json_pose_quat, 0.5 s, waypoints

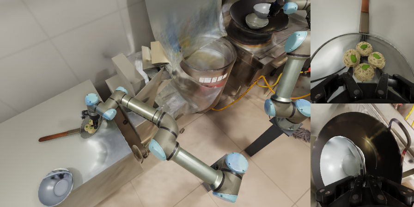R 691 -779 270, 37 -25 -90, -73 52 -44, 5. L 765 888 49, 13 27 -95, 95 -32 4, 66. Camera 1 745 1122, 50 -24 -83, -55 -83 -9
{"right": {"position": [0.691, -0.779, 0.270], "rotation": [0.108, -0.448, 0.865, -0.200], "gripper": 0.005}, "left": {"position": [0.765, 0.888, 0.049], "rotation": [0.070, -0.803, -0.577, -0.133], "gripper": 0.066}}

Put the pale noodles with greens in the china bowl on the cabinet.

{"right": {"rotation": [0.107, -0.448, 0.865, -0.199], "gripper": 0.000}, "left": {"position": [0.764, 0.889, 0.045], "rotation": [0.067, -0.804, -0.577, -0.128], "gripper": 0.053}}
